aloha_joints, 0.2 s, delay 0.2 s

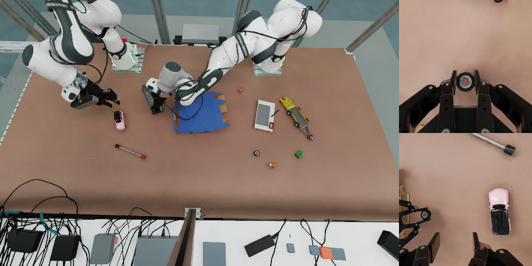R joints 4 -11 0 -146 26 133 -24, 436 -431 195, 1 33 -94, 16 -93 -33, 50. L joints -42 68 -30 -64 48 154 -24, 401 -264 54, 22 -48 -85, -89 -45 3, 32. Camera 839 28 932, -32 0 -95, -2 100 1
[-0.730, 1.190, -0.524, -1.116, 0.830, 2.696, -0.424, 0.36, 0.071, -0.191, -0.003, -2.542, 0.461, 2.317, -0.420, 0.57]

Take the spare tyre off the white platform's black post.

[-0.757, 1.255, -0.489, -1.037, 0.844, 2.710, -0.430, 0.00, 0.071, -0.191, -0.003, -2.542, 0.461, 2.317, -0.420, 0.57]
